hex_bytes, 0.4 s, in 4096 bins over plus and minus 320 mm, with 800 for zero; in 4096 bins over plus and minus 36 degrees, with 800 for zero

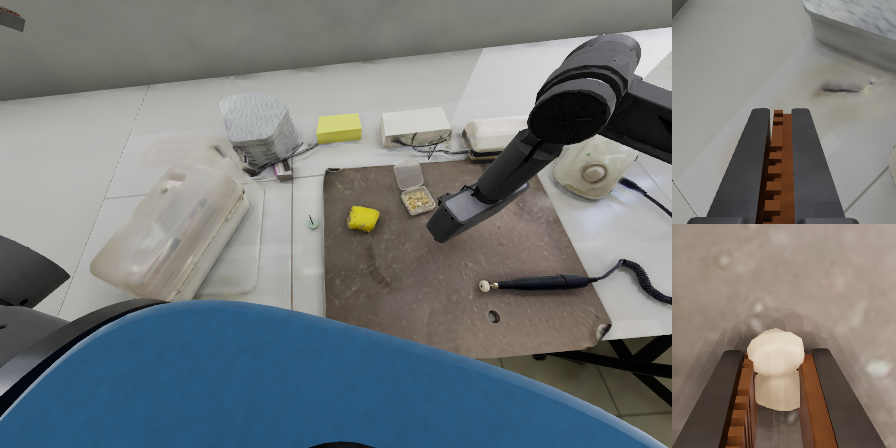R 211 459 185, -1 100 0, 88 1 47, 10. L -395 121 331, 16 76 63, 73 33 -59, 0. Base. Head 15 66. Camera 486, -5 91 41, 100 6 0

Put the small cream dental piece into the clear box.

8058077C77EE8127FCEED800800800800800800FFF800800800800800
